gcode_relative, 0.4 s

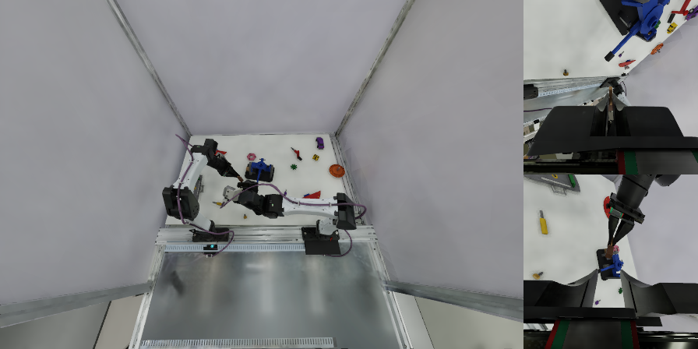R 192 93 256, 73 55 -40, 63 -32 71, 45. L 276 147 212, 4 -61 -79, 60 -62 51, 5. Camera -146 2 970, 49 1 -87, -1 -100 -2

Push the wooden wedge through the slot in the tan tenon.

T1 G91 G1 X-3.6 Y3.2 Z-4.4 A-12.1 B-10.2 C3.5 S44.6
T2 G91 G1 X0.0 Y0.0 Z0.0 A0.0 B0.0 C0.0 S0.0
